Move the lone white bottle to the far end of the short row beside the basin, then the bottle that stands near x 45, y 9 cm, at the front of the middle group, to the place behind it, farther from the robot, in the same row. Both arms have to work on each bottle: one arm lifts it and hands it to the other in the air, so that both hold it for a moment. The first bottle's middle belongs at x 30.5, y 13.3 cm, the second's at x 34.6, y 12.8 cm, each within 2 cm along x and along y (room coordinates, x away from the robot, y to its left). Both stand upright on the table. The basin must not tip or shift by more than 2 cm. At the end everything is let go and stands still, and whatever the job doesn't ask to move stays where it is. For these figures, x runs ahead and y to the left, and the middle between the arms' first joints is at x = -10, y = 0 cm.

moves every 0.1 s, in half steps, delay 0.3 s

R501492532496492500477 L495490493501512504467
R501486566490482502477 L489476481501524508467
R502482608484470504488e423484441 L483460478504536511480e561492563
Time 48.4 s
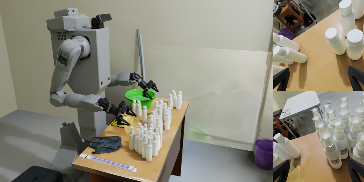C520 R497685607588536468456531416089e358675684 L542686722575561474441543432089e406679781

R499484624481466505500e418482423 L486446473507542512500e584490565
R500488639477464506500e427484424 L490442472506544511500
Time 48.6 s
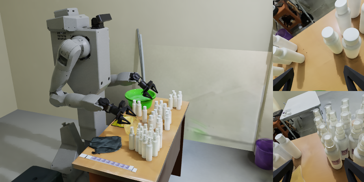C520 R498683613589534471461529413064e355674683 L539687720569565469434540437057e409678785

R503492648479462506500 L490446474506546511500
R506506637482466504500 L484450474505548513500
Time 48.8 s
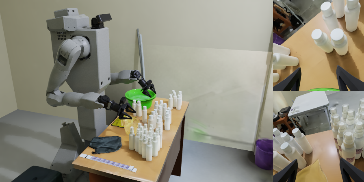C520 R498681624592534478469524408065e349672678 L537682717559570460422536449054e416677792

R503510571488482502500e485498459 L492464484505530507500e567488526
R505516573488482502500 L493464481505530507500e566490512
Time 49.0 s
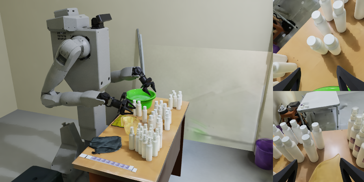C520 R499679641594534489483516403065e343671672 L536678715550573453414533461055e425675799

R505514547491488503500e497506452 L493478481500520506500e541496502
R503508525496492501500e500506449 L495486487499510503500e524496506
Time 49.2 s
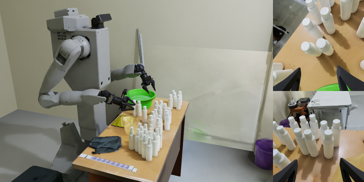C520 R500679651594533495490513401065e341671668 L535674714540576449409530473055e433674803

R499506496e498504449 L506494498e507498502
R499506492e500502447 L499498496e502500499
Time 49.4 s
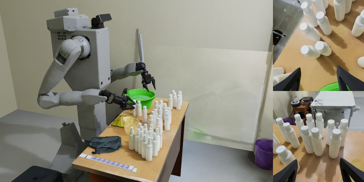C520 R500680658594534499495509401065e341671665 L532672711532577445405526481055e437673804

R499506498e502502448 L499498496e500500500
R499504503e502502448 L499498496e500500500
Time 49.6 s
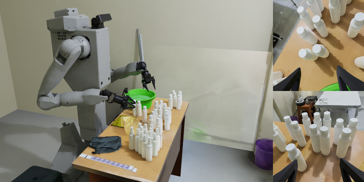C520 R500680656594534498495509401065e341671660 L533672711534577446406527481055e438673804

R500504500e503502445 Le500500500
Re506500440 Le500500500
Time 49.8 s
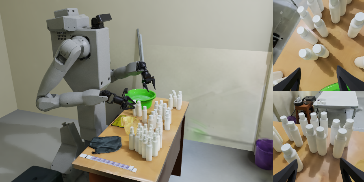C520 R500680656594534498495508400065e341671657 L533672711534577446406527481055e438673804

R509526548494490502500 L489486487503518508500
R507526548494490502500e516506451 L490486489503518508500e538490510
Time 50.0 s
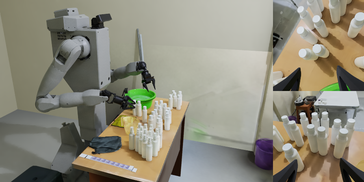C520 R500680656594534498495508400065e341672652 L533672711534577446406527481055e438673804

R503518525499494503500e513502444 L508484497501508497500e523496504
R501498491e511498436 L511494502e501502497
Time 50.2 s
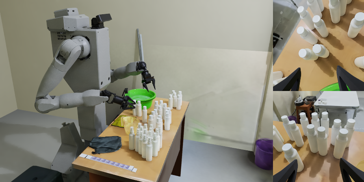C520 R501682659594534500497506400065e342672649 L531672710529578445404524485055e441672805

R500498487e511496432 L495502498e497500499
Re511496438 L495504498e497500499
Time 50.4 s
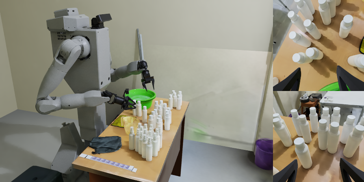C520 R501684665594535503501507400065e343673645 L533669710528578444404526488055e444671806

Re510494441 L496504500e497500499
Re514494439 Le499500498
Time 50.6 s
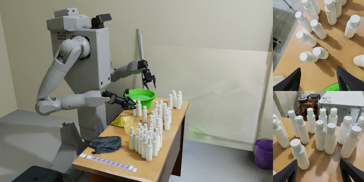C520 R502684662594535502500506400065e344673641 L533669710528578444404526488055e444671806

R508522546494490500500 L488488490501520508500
R516562571490486502500 L480474480504538516500
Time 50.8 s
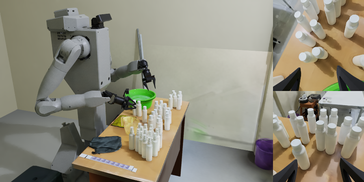C520 R501684663594535502500506400065e345672636 L533669710528578444404526488055e444672806

R518594572492486503500 L489462476507544514500
R517590534496494501500 L506452483507542508500
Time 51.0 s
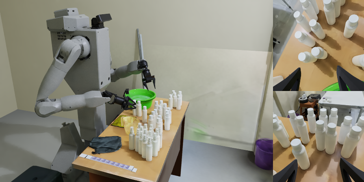C520 R502684665594534503502503400065e347673633 L530670709522579443403522494055e446671806

R512576510 L499458481506544511500
R508544497 L492466477505542513500
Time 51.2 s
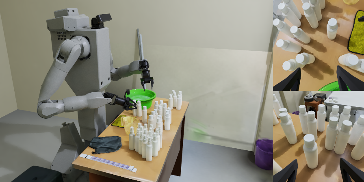C520 R504693674593535509509501400065e350674633 L526668706505581442402514511055e454668808

R501516497 L495468481504538511500e599442515
L500472483503530508500e587438523
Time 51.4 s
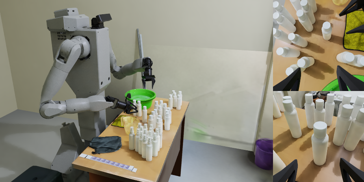C520 R505701676593535510510501400065e352675634 L525664704492583444404509527055e464665808

L506476498504524505500e574442522
R497502497 L516482503504510500500
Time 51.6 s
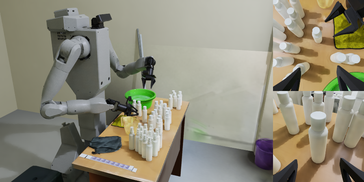C520 R505704676593536509510500400065e352675635 L522662700479582446408503540055e472661808

R497502497 L513488501
L504496500
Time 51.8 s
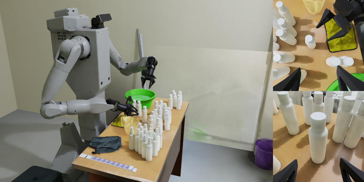C520 R505703676593536509510500400065e353675634 L521661700472582450413500549055e479656809

hold
hold
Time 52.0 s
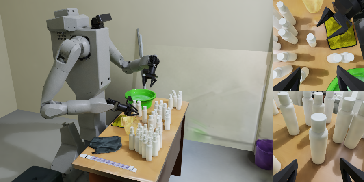C520 R505703676593535509510500400065e353675634 L524658700473582450413501549055e482654810

hold
hold
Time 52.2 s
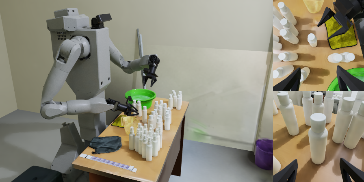C520 R505703675593535509509500400065e353675634 L523659700472582451413501550055e482654810

hold
hold
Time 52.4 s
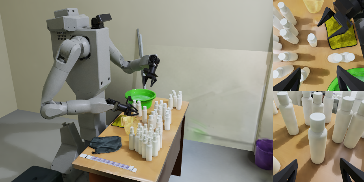C520 R505703675593535509509500400065e353675633 L523659700472582451413501550055e482654810

R520508503
R538516505
R560524506
R572524510
R559518510
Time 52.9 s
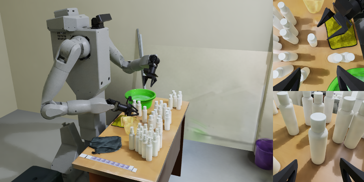C520 R508705675593536508509500400065e356677634 L523659700472582451413500549055e482654810

R541510506
R519502506
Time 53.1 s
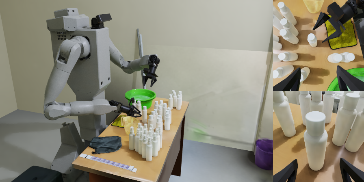C520 R514708676593536508509500400065e361679635 L523659700472582451413500549055e482654810

R504502505
R499506503
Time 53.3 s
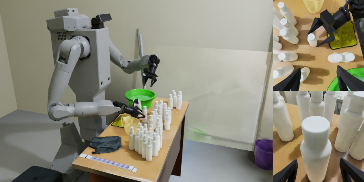C520 R520708676593535508508500400065e366680637 L523659700472582451413500549055e482654810

R499504503
R500504504
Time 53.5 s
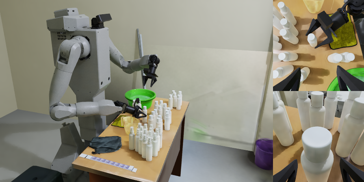C520 R520708677594535508509500400065e367681638 L523659700472582451413500549055e482654810

R499504503
hold
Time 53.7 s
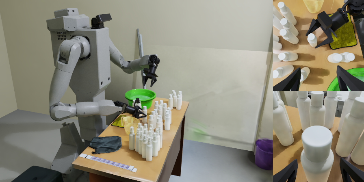C520 R520708677593535508509500400065e367681638 L523659700472582451413500549055e482654810

hold
hold
hold
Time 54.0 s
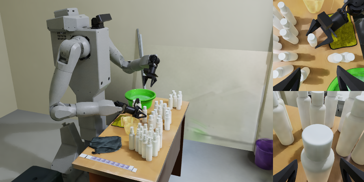C520 R520708677593535508509500400065e367681638 L523659700472582451413500549055e482654810

R498500501500500500460
R500500500500500500460
R500500500500500500473
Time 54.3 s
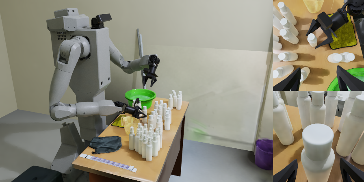C520 R520708677593535508509500400065e367681638 L523659700472582451413500549055e482654810

R500500500500500500488
R500500500500500500488
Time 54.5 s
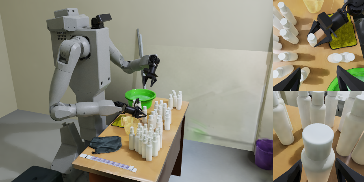C520 R520709677593535509509500400036e367681638 L523659700472582451413500549055e482654810

R500500500500500500489
R500488500500498500490
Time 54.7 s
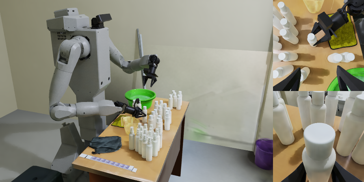C520 R520709677593535509509500400036e367681638 L523659700472582451413500549055e482654810

R499476503
R499454515500482500490 L496510495e513474523
R499434526499468498490 L494518489e515468529
R500442523499462496490 L493528492
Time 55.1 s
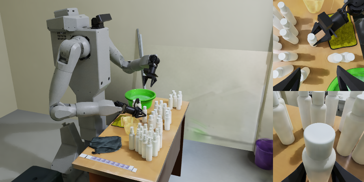C520 R520708677593536509510500400036e366681637 L523659700472582451413500549055e482654810

R504452518498462494490 L501526487
R504468518497464497490 L492534479e503496503
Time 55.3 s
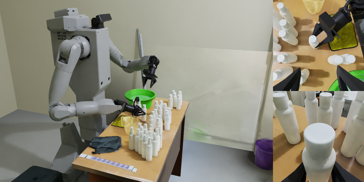C520 R518705681591537517518502402036e367680634 L521661698471582451413499550055e483652812

R501472521497464499490 L485540476e503496503
R502476518499470498490 L489528487
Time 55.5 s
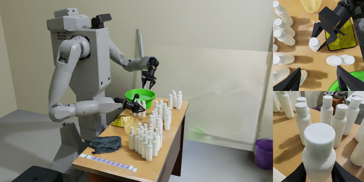C520 R518699684587536533535502406036e370679626 L522664698472583451413500549055e483651813

R505478513499476496490 L503514490
R507484506499488496490 L502508493
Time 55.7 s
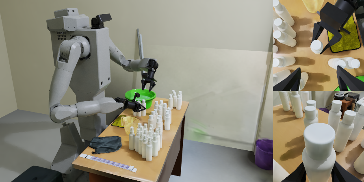C520 R517698687582537544547501412036e373678619 L518670695470582451414498550055e483651813

R504492500 L500502496e503496503
R504494499 Le503494503
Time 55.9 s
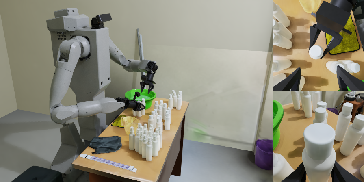C520 R517696688578537551555501416036e376677615 L519671694471582451413499549055e483651813

R502496499
R502496499
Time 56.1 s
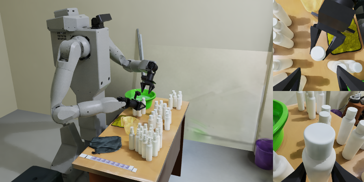C520 R518695689577536553557500418036e377677614 L519671694472583451413499549055e483651813

R502494499
R502494499
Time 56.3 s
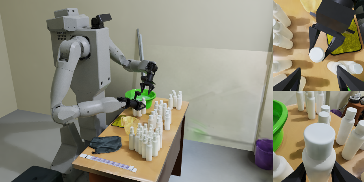C520 R518695689577536553557500418036e377677614 L518672694471583451413499550055e483651813

hold
hold
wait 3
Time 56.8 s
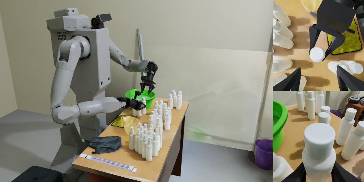C520 R518695689577536553557500418036e377677614 L519671694472583451413499550055e484651813

L497514491
L493526481
L487540471
L481548465
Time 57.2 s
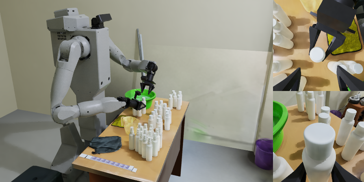C520 R518695689577536553557500418036e377677614 L519672694472583451413500549055e484651813

L483536472
L489524483
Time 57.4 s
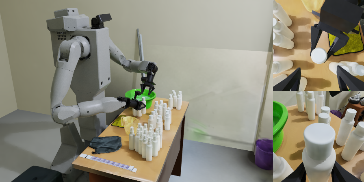C520 R518695689577536553557500418036e377677614 L518675691472583451413500549055e483652811

L495512493498500501460
L497506499500500500460
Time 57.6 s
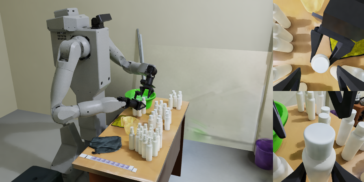C520 R518695689577536553557500418036e377677614 L517679688472582451413500550055e483654809

L496506501500500500472
L502506499499500498489
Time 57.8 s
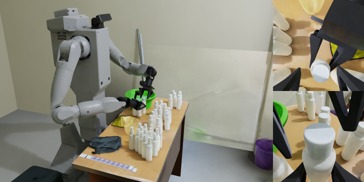C520 R518695689577536553557500418036e377677614 L516679687472582451413500550048e482655808

L500506500501498497489
L500504500501498497489
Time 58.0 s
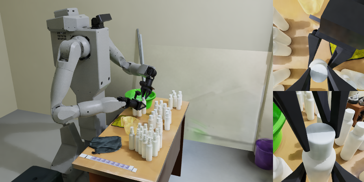C520 R518695688578536552556499417036e377677614 L516680687471582451414499550024e482655808

L502504499
hold
